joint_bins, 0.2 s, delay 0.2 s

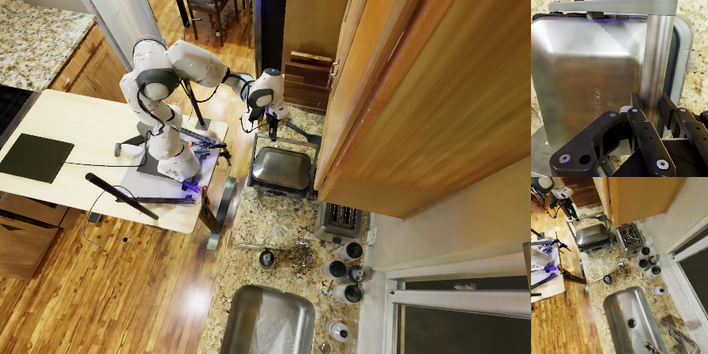R joints 9 -4 20 -139 -21 132 42, 431 178 249, 10 -27 -96, -2 96 -28, 21. Camera 542 -507 1355, -9 39 -92, 98 22 0

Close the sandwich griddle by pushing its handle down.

132 138 128 133 120 126 138 0
